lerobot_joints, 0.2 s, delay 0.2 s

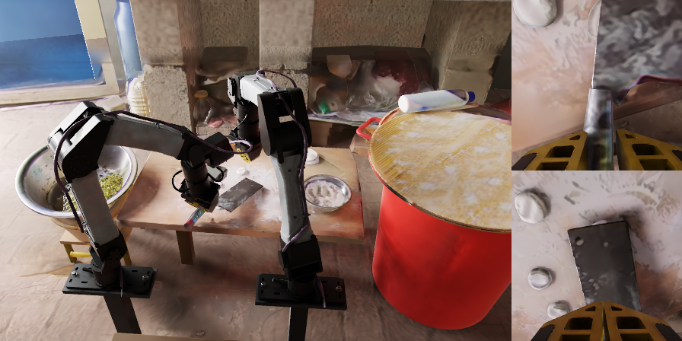R joints 23 114 101 -76 0 63, 352 -79 121, 1 1 -100, -64 -77 -2, 0. L joints -48 88 55 -48 -7 -27, 206 29 62, 21 -4 -98, -35 -93 -4, 16. Camera -612 -173 839, 78 6 -62, 7 -100 -1
{"right_j1.pos": 22.8, "right_j2.pos": 114.0, "right_j3.pos": 101.1, "right_j4.pos": -76.1, "right_j5.pos": -0.4, "right_j6.pos": 62.9, "right_grip.pos": 0, "left_j1.pos": -48.5, "left_j2.pos": 87.9, "left_j3.pos": 55.0, "left_j4.pos": -47.5, "left_j5.pos": -7.5, "left_j6.pos": -26.9, "left_grip.pos": 17}

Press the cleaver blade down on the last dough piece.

{"right_j1.pos": 22.6, "right_j2.pos": 114.4, "right_j3.pos": 104.3, "right_j4.pos": -80.2, "right_j5.pos": -0.1, "right_j6.pos": 62.2, "right_grip.pos": 0, "left_j1.pos": -39.7, "left_j2.pos": 82.3, "left_j3.pos": 54.4, "left_j4.pos": -46.6, "left_j5.pos": -7.6, "left_j6.pos": -22.6, "left_grip.pos": 0}
